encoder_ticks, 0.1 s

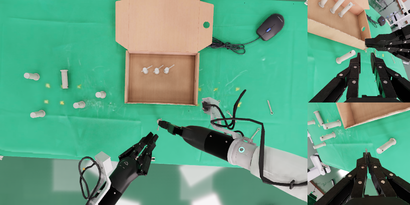R joints 61 -55 -49 73 -89 -50 113, 359 -17 108, 16 68 -72, -26 -67 -69, 2. L joints -33 55 90 -70 107 -50 -103, 317 13 110, 73 -57 -37, -16 -68 72, 19. Camera 455 -1 871, -4 1 -100, 1 -100 -1
2739,1417,1486,2875,1030,1474,3334,2,1668,2679,3077,1248,3269,1481,879,19

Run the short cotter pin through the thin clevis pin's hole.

2739,1417,1486,2875,1030,1474,3334,0,1657,2693,3073,1255,3261,1496,884,12
